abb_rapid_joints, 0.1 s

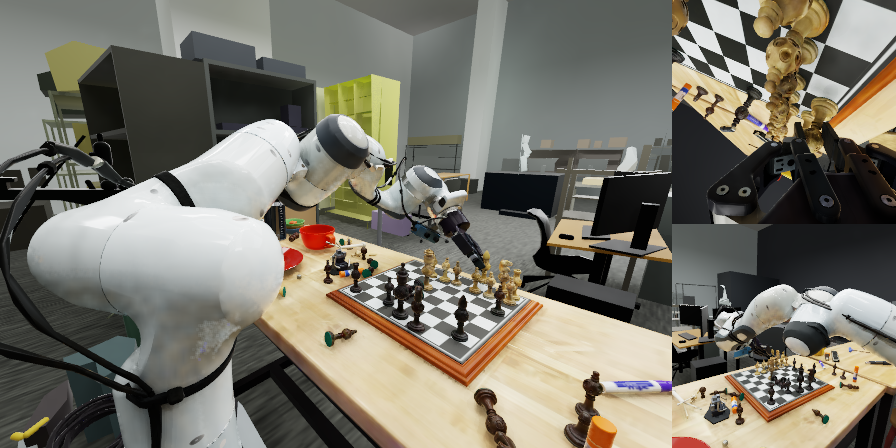R joints 32 64 -42 -56 -8 90 84, 695 -55 79, -28 -73 -62, 91 0 -40, 24. Camera -39 -310 370, 64 73 -25, 75 -66 0
MoveAbsJ [32.2,63.9,-42.2,-56.3,-8.4,90.0,84.0], vmax, fine, tool0;
g_MoveTo 24.2;

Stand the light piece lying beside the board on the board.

MoveAbsJ [31.9,63.4,-41.5,-57.7,-6.7,91.0,85.4], vmax, fine, tool0;
g_MoveTo 0.3;
